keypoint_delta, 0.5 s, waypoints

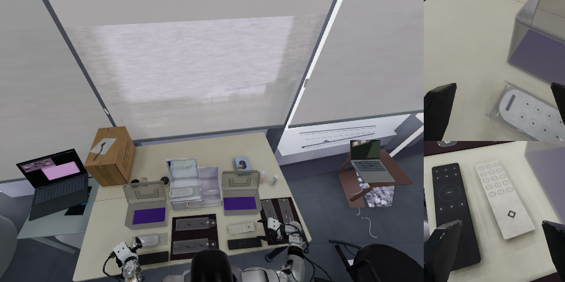R 231 1003 285, -83 52 18, 21 -1 98, 68. L -395 987 214, -47 50 73, 81 -8 58, 80. Camera 1071, 0 76 65, 100 0 0

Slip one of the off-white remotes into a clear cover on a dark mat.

R462486551555536435495538428 L560491548415525454479517396
